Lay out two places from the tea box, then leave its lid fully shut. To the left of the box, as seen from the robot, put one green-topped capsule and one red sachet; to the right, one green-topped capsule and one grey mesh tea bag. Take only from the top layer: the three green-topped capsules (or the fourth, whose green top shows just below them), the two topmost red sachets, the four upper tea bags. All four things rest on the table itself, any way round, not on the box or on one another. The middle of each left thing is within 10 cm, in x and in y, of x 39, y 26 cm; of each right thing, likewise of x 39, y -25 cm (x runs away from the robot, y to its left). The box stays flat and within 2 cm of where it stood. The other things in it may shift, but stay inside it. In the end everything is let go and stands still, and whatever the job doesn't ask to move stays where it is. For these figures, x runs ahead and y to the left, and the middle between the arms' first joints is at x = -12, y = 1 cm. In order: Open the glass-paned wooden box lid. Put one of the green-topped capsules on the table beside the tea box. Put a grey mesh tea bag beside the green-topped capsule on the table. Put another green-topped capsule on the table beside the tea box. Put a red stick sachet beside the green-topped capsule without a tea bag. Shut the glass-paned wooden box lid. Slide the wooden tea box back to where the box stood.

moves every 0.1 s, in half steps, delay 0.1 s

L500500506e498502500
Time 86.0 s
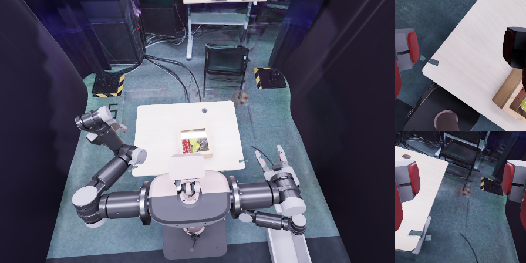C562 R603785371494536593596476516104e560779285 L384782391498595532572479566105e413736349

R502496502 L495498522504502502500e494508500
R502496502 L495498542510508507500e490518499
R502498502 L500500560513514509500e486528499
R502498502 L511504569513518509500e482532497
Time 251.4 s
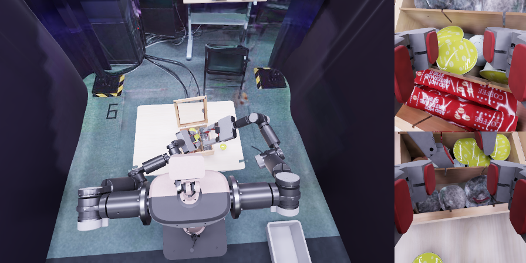C562 R516836418437577510498486599071e604759355 L498851422531581550539537416061e422769329

hold
hold
hold
hold
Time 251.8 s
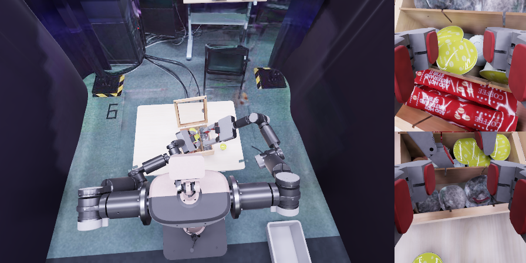C562 R516836418437577510498486599069e604759355 L498851422531581550539537416061e422769329

hold
hold
hold
hold
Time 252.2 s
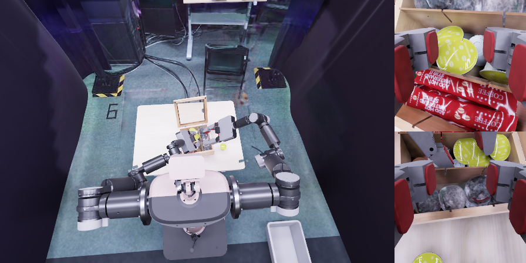C562 R516836418437577510498486599068e604759355 L498851422531581550539537416061e422769329

hold
hold
hold
hold
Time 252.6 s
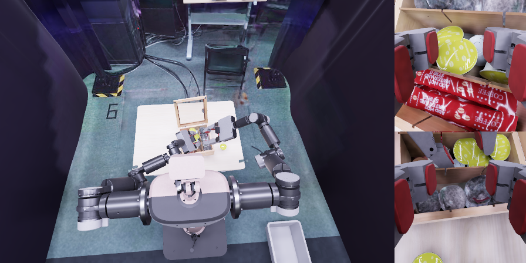C562 R516836418437577510498486599068e604759355 L498851422531581550539537416061e422769329

hold
hold
hold
hold
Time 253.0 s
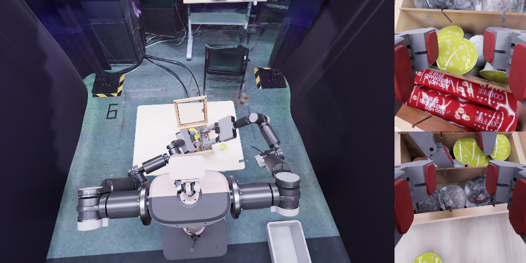C562 R516836418437577510498486599069e604759355 L498851422531581550539537416061e422769329

hold
hold
hold
hold
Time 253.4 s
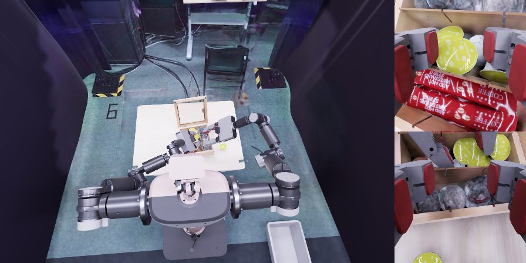C562 R516836418437577510498486599070e604759355 L498851422531581550539537416061e422769329

hold
hold
hold
hold
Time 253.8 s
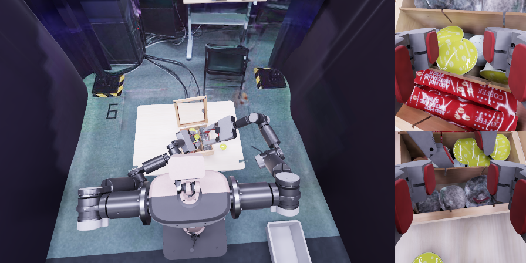C562 R516836418437577510498486599068e604759355 L498851422531581550539537416061e422769329

hold
hold
hold
hold
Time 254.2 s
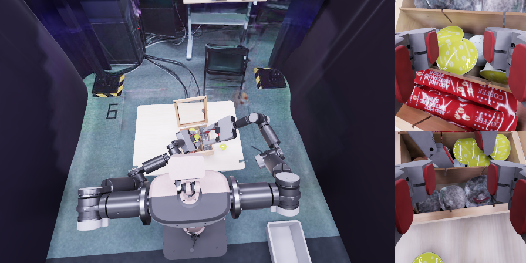C562 R516836418437577510498486599069e604759355 L498851422531581550539537416061e422769329

hold
hold
hold
hold
